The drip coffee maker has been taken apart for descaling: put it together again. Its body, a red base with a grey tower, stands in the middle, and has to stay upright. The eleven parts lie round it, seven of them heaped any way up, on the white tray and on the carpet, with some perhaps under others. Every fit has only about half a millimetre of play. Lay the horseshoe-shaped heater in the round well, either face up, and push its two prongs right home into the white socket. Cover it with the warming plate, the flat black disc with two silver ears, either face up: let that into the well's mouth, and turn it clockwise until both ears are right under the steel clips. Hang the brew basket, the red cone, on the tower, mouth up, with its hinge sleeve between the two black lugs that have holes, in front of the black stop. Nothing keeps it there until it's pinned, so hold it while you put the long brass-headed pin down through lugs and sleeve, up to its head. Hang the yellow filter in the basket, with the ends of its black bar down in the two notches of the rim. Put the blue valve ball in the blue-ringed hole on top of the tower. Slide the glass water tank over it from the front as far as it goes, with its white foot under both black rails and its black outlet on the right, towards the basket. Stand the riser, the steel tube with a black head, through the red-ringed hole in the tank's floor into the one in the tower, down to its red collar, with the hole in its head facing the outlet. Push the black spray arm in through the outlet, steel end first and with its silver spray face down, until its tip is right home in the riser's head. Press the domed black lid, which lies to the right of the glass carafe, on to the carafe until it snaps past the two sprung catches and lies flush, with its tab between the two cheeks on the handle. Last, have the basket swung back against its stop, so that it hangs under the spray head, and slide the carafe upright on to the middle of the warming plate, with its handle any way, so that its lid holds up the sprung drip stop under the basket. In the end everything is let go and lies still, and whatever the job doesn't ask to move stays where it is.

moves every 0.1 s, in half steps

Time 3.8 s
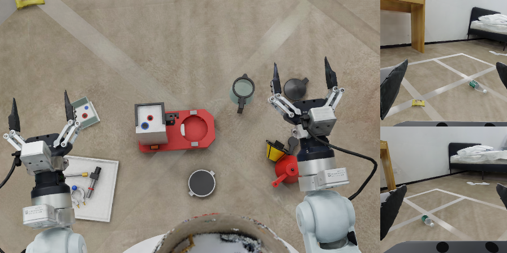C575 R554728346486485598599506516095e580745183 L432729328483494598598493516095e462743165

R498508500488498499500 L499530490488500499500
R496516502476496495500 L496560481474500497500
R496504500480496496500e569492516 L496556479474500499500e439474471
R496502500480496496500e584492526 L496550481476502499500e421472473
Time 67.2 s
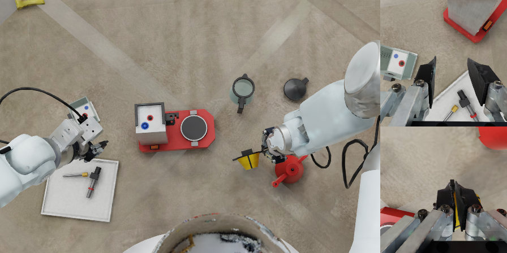C575 R551845324484598507528512405005e582682318 L446821327532587537567507426035e379692251

R490506503502472520497e527514493
R490508503502474520497
R485508506504474521497
R487508509506474521497
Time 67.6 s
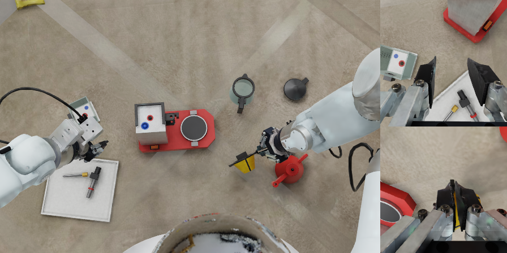C575 R547847323465594503547520414005e586686317 L446821327532587537567507426035e379692251

R487506509508474521497
R489506509510474521497
R487508507510474521497
R487508507510476521497
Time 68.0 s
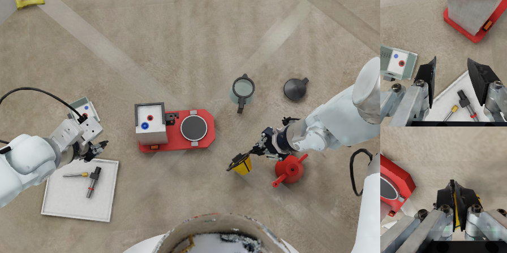C575 R542848324449586499559534427005e586692316 L446821327532587537567507426035e379692251

R493512507508484515497
R501516508505492509497e478526499
R500516504503496506497e472524501
R498516502504494504497
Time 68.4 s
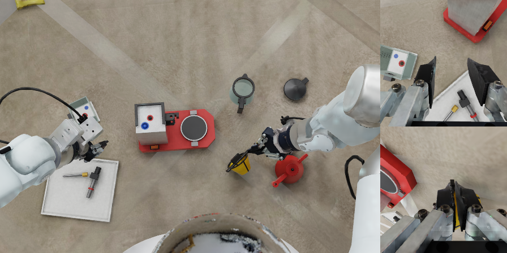C575 R542850325443582499561541432005e583698315 L446821327532587537567507426035e379692251

R498516500504494504497
R496512504504494504497
R496506504e484510500
R498502504e486502502
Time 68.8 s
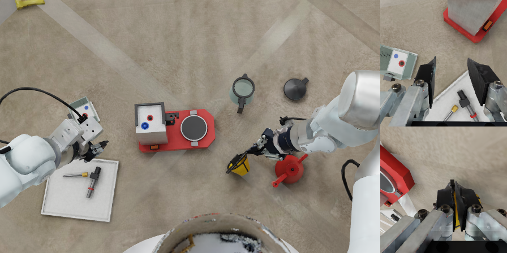C575 R541852325442581498562543434005e582701315 L446821327532587537567507426035e379692251

hold
hold
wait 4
R500506500
R500510500498500502497
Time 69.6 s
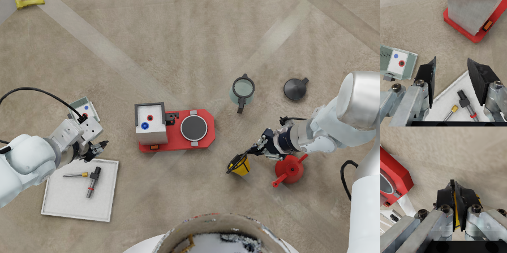C575 R541853325441581498562543434005e581702314 L446821327532587537567507426035e379692251

R498508500
R498502504
hold
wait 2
R500502502500500500514
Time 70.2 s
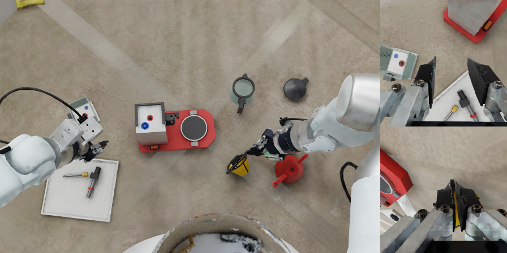C575 R541854325441581498562543434005e581703314 L446821327532587537567507426035e379692251

R500502502500500500514
R500500500500500500511
hold
hold
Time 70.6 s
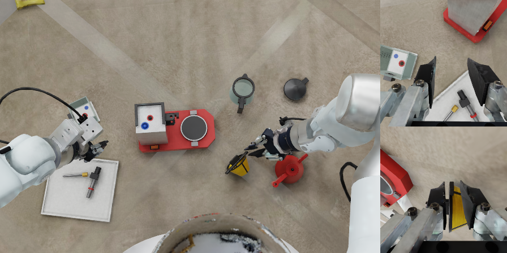C575 R541854325441581498562543434017e582702314 L446821327532587537567507426035e379692251

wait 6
R510486501 L526500487500504498500
R522470501 L553500474500508498500
R530462503 L571502464500510498500
R520476502 L547502475500506500500
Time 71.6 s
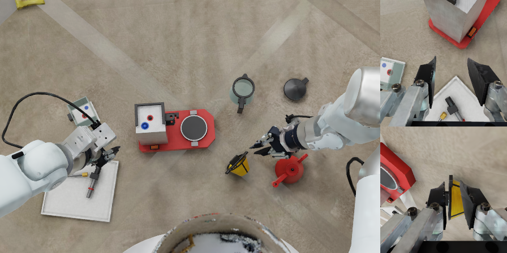C575 R545849325441581498562543434017e583697315 L455821323534587536563507423035e380693252

R509476507499502492500 L545504475500506500500
R507468511498504486500 L556502472500508500500
R504458517500504484500 L573504462500512498500
R503474506499502490500 L545502477500508498500e506520501
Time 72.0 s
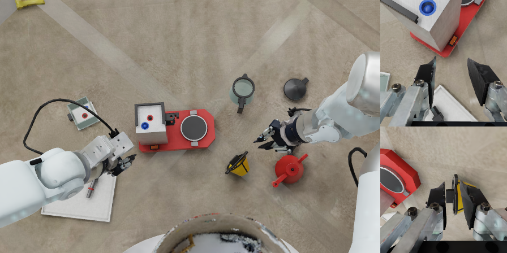C575 R546842328449586499564537433017e582687318 L466821318536586535559508419035e382696255

R497476506497504488500 L545506477500506498500e508524503
R499474512496506479500 L557506480502506500500
R490464519499504478500e491440507 L576506473500510498500
R493476509499502488500e510466499 L546504481500508498500
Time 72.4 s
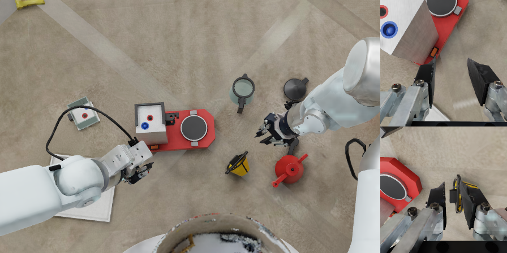C575 R547838330461592499566527430017e579679319 L476822314538586534555508417035e384700257

R491476509499506490500 L542508485500506500500
R500474514498508480500 L556512482502508500500
R490464521499506478500 L575512476502510498500
R490476513499502488500e504474498 L544508485
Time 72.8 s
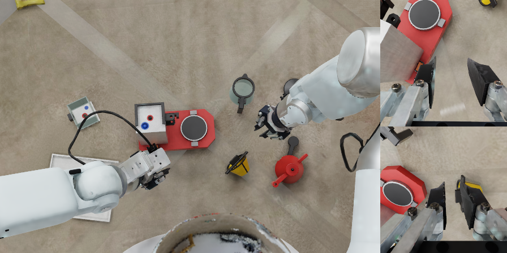C575 R546833333472596499565518426017e575671320 L487824312540585533551509414035e388705262

R493478511499504488500e515478496 L544510485500506498500
R500472514498510480500 L558516489502508500500
R487462523500506480500 L573518482502510498500
R488476513501502488500e502484498 L543510491500506498500
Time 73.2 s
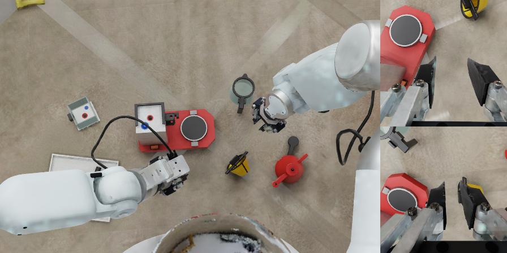C575 R545827337486599500564509424017e573665319 L499827308543585531545510411035e395711267

R495480511502504486500e510490497 L539512492500506500500
R497474512500508482500 L555516492502508500500
R486464520500508480500 L572518486502510498500
R490478515501504488500 L541512493
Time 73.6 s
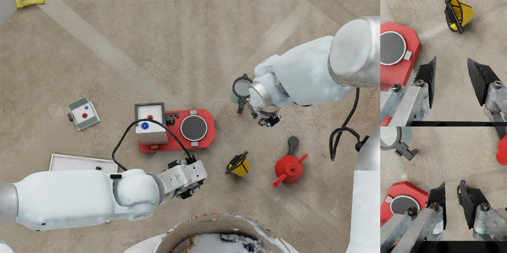C575 R545822339498600500561501421017e572662319 L510829306546584530540510409035e402716272

R495492509e526508499 L541514495502504500500
R504500502e542516499 L557518495502506500500
L572520486502510498500
R496500498 L541512497
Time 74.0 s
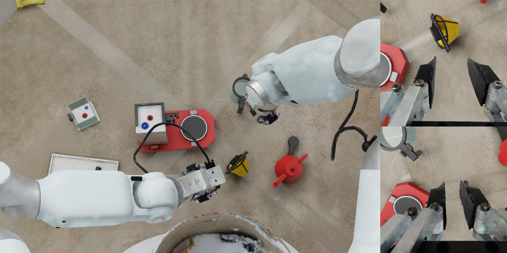C575 R545821340499600501561501421017e575663319 L521832304547583529536511407035e408720275

L539514494502504500500
Re527512497 L555520492502508500500
Re530514497 L572520486502510498500
L539516494
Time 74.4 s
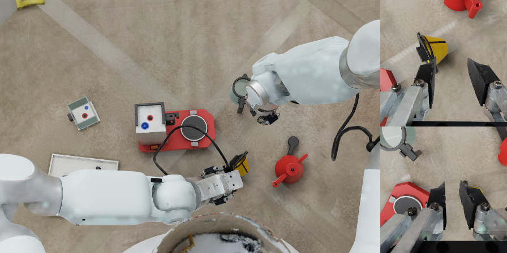C575 R545821340499600501561501421017e578664318 L532835303550582527531513406035e418725278

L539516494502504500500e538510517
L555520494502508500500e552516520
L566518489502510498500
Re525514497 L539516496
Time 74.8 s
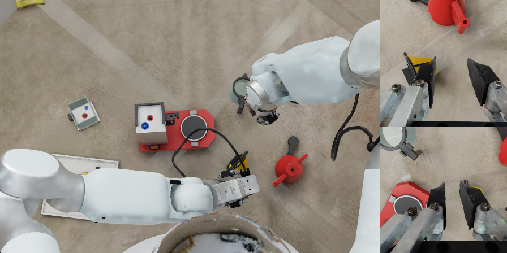C575 R545821340499600501561501421017e579664318 L543838301552582526526514405035e427729281

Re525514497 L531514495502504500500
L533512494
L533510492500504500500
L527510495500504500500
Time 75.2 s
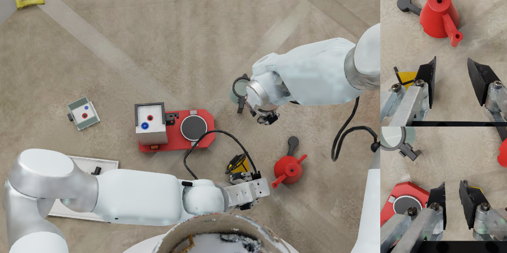C575 R545821340499600501561501421017e581665318 L549840300552581525524515404035e432731282

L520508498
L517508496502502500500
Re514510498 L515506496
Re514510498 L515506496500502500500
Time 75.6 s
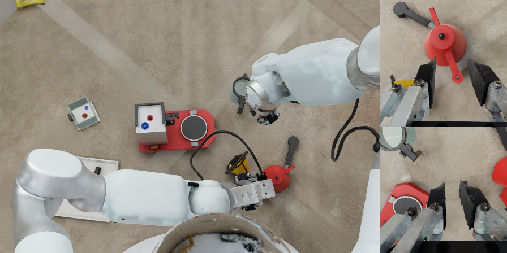C575 R545821340499600501561501421017e582666318 L553841300553581525522516404035e435732282

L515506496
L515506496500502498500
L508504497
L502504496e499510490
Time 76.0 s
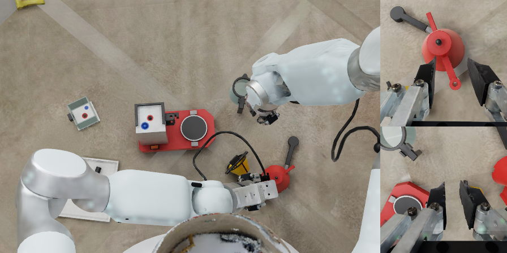C575 R545821340499600501561501421017e583666318 L555841299554580525521516404035e437733282

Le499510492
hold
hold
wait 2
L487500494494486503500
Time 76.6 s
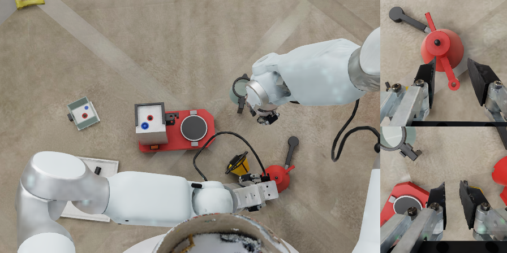C575 R545821340499600501561501421017e583666318 L554842299553581525523515404035e436734280

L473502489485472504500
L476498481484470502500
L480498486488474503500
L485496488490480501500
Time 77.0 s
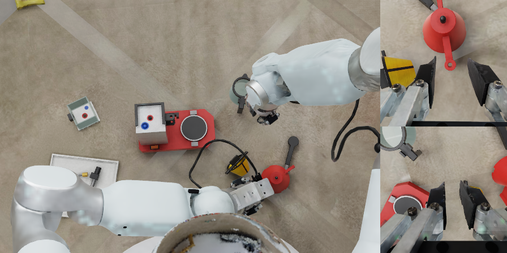C575 R545821340499600501561501421017e583666318 L548842297545585527542506409035e433738275

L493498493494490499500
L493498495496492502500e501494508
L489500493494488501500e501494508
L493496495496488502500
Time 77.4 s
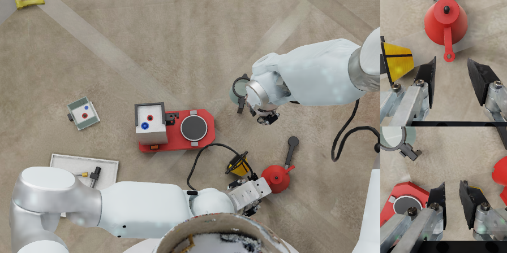C575 R545821340499600501561501421017e583666318 L546842296543587527548503413035e432738275

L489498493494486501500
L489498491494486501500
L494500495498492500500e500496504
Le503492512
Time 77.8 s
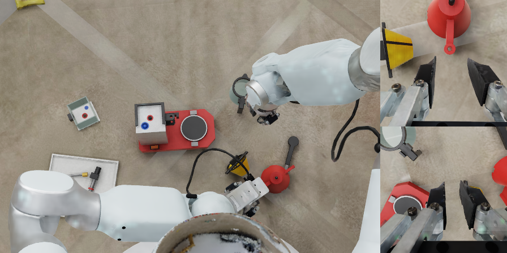C575 R545821340499600501561501421017e583666318 L544842295539588527556501417035e432739273

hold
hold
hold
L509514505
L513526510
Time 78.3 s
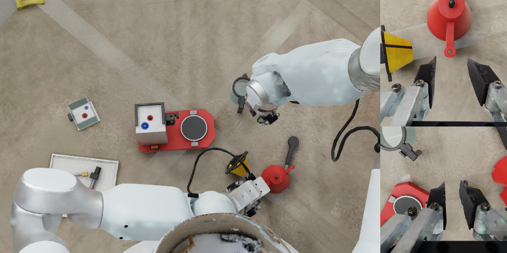C575 R545821340499600501561501421017e583666318 L546844296540587528556501417035e433739274

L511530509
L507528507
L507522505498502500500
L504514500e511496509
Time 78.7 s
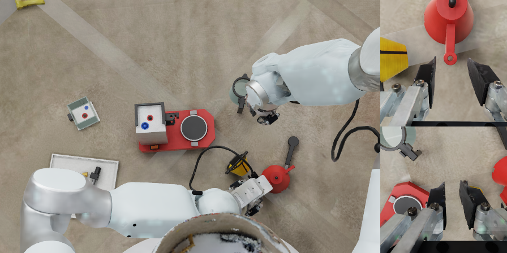C575 R545821340499600501561501421017e583666318 L548848297540588527555500417035e437740274

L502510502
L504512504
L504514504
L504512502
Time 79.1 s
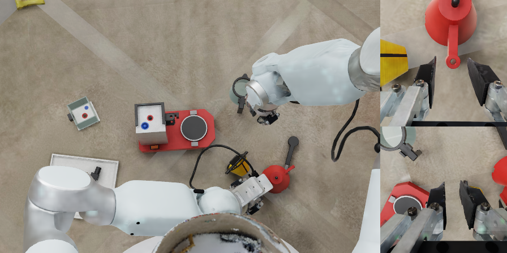C575 R545821340499600501561501421017e583666318 L548850298540588527555500417035e439740276

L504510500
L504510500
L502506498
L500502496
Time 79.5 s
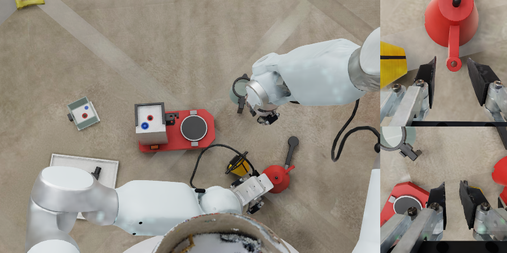C575 R545821340499600501561501421017e583666318 L549852298540588527555500417035e440740275

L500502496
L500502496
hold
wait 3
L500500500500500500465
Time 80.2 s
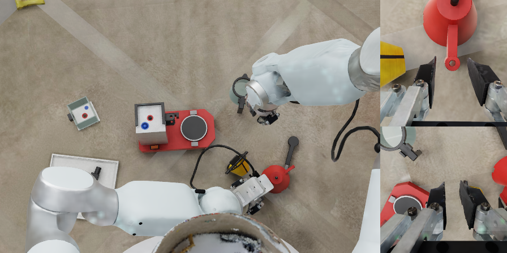C575 R545821340499600501561501421017e583666318 L549852298540588527555500417030e440740275

L500500500500500500465
L500500500500500500476
L500500500500500500485
L500500500500500500485
L500500500500500500485
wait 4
R494488501497510512510 L498470500
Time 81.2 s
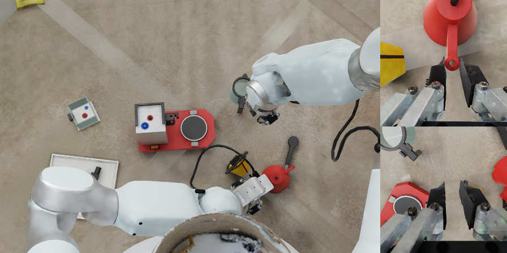C575 R544821340497600500560502420018e584666317 L548851297540588526555500417016e439740275

R488474501493522523510 L498440502500498498490
R495480507496516516507 L503450506
R493482507497510512500 L489454507497500490490
R486478502496512516500 L469446508492500483490
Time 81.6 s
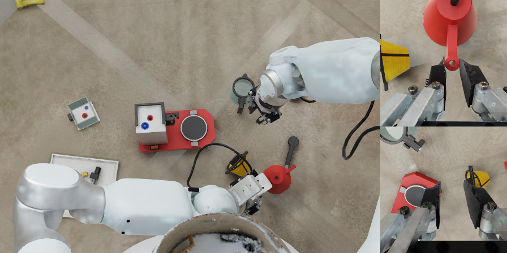C575 R543817340485599497551505414026e592665315 L546842297544586524555495417016e432737276

R493476505496516516500 L459436519492498479490
R492484503497512512500 L479452512496498483490
R492482503497510512500 L477454507496498485490
R490478503494514515500 L471440507492500481490
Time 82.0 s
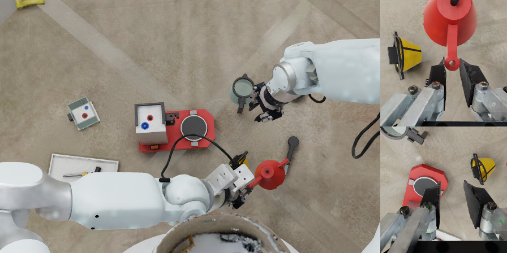C575 R541813340476597496542506409026e599665312 L540832298555581520555484418016e419730275

R491476505492516517500 L460434517492498479490
R493484505495510511500 L476454513496498485490
R495484507497510510500 L477456509494498485490
R490480503492514515500 L471442509490500479490
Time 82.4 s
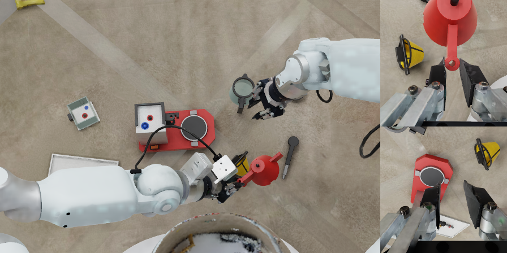C575 R539809340466594493533505406026e605665310 L534821300565574516552472420016e407722272

R492478503492516517500 L455438521492498479490
R497486506495510509500 L472456515495498487490
R496484504493510509500 L475456511493498487490
R489478505492512515500 L471440509490500481490
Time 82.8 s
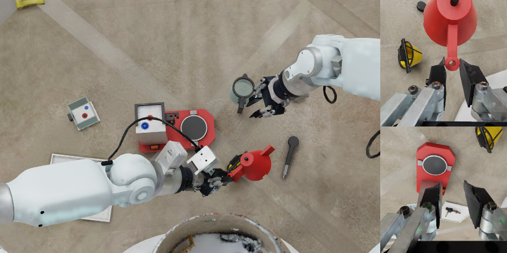C575 R538805340456590492524503403026e609666307 L527811301574567512548460422016e398716267

R493478505492514517500 L457438521492498481490e454470460
R496486504493510509500 L474456515495500487490e471486470
R496486504493510509500 L475460511493500487490
R491480505490512515500 L467448510488500481490
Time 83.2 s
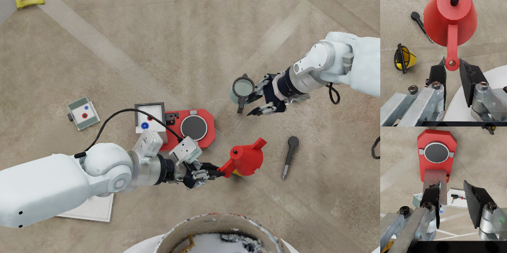C575 R536802340449585490517499402026e613667305 L522803302580559508543451424016e392712262

R495482506488514517500 L453442525490498481490
R497488508493510509500 L469460523495500487490
R497488506493508509500 L472460519493500487490
R492480503490512515500 L464446518490500483490
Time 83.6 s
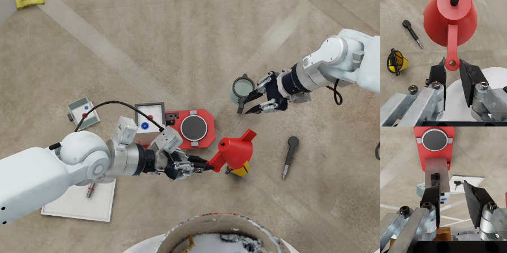C575 R535798340439578488509492401026e616670303 L514791304588548502535439429016e387706257

R495480506488514515500 L450444528490500483490
R498488504491508509500 L467462522493500489490
R495486507493508509500 L469466529493500489490e495498491
R491478505488510515500 L462454530488502482490e499502494
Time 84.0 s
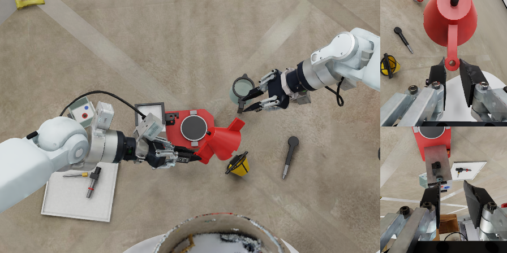C575 R533794340431571487503485401026e618672302 L507782308593538497526431433016e385704255

R493476505486512517500 L451454543488500482490
R497486508491508509500 L466472530493500489490
R497486506491508509500 L473486545493500489490
R491480505486510513500 L471488559488504482490
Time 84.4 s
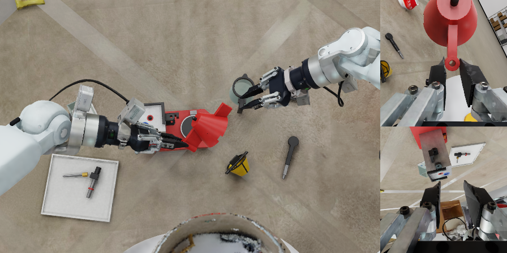C575 R531790341424563485498476403026e620675300 L501776314596526492516423438016e386705257

R495480506486510515500 L461492576486502482490
R497488506493506509500e509518493 L469500557493498491490
R497484506486508513500 L485504528
R489472505477512522500 L497498508
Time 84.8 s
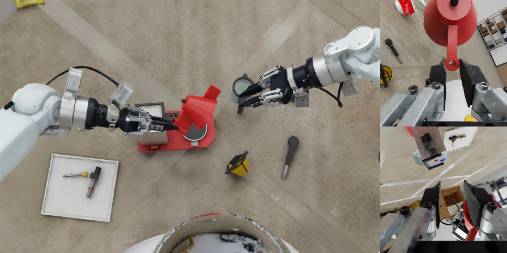C575 R530785341417553483496464407026e621679299 L496776322598520491511419442016e391708263

R491470507475514521500 L502494504
R491470507473514521500 L502494504
R489466507473512523500 L502494504
R489470507473510523500 L502496504
